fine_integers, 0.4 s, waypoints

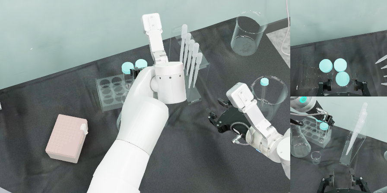R 482 -127 163, 86 24 -46, 36 -91 19, 34. L 659 4 151, 69 -1 -73, -9 -99 -7, 44. Camera 58 201 1048, 50 -16 -85, -31 -95 0
48173,-12715,16269,-25733,-6478,-16215,3371,65919,380,15113,-28858,1663,-11476,4373

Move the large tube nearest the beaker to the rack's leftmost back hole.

48189,-12710,16282,-25737,-6499,-16204,3434,66192,221,12272,-28883,1690,-11409,4408
